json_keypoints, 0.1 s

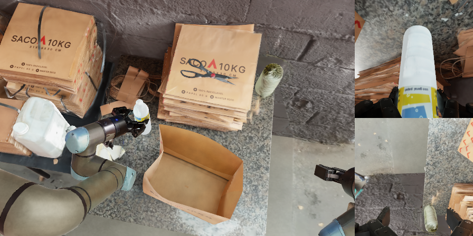R 372 -369 423, 45 1 -89, 0 100 1, 87. L 542 250 160, 65 -46 -61, 57 82 0, 59. Camera 92 22 1254, 39 7 -92, 18 -98 0
{"right": {"points": [317.7, -369.7, 530.1, 371.8, -422.6, 422.7, 372.3, -315.5, 423.6]}, "left": {"points": [464.3, 304.7, 233.1, 565.0, 282.6, 160.1, 519.8, 217.6, 160.3]}}

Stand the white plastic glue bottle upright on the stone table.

{"left": {"points": [461.7, 305.1, 214.1, 552.5, 266.0, 143.3, 530.2, 233.9, 143.2]}}
